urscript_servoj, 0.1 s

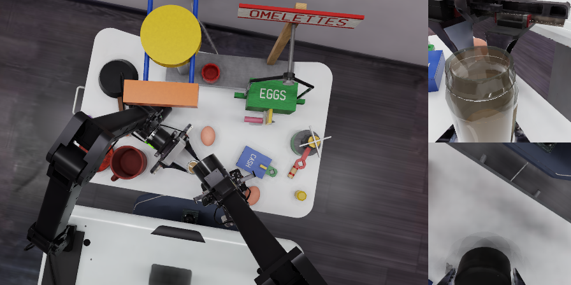R joints 47 105 51 -36 1 -165, 197 -99 36, 0 0 -100, -52 85 0, 39. L joints -26 142 77 -43 79 110, 236 -6 44, -50 -85 -16, -86 51 0, 38. Camera 262 -67 999, 5 1 -100, 16 -99 0
servoj([0.8249, 1.8257, 0.8974, -0.6343, 0.0221, -2.8767]) # right
rq_move(143) # right
servoj([-0.4564, 2.4799, 1.3418, -0.7445, 1.3751, 1.9230]) # left
rq_move(144) # left

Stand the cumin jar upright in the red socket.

servoj([0.8271, 1.7519, 0.9448, -0.7574, 0.0256, -2.8716]) # right
rq_move(255) # right
servoj([-0.4547, 2.4833, 1.3424, -0.7460, 1.3689, 1.9286]) # left
rq_move(255) # left
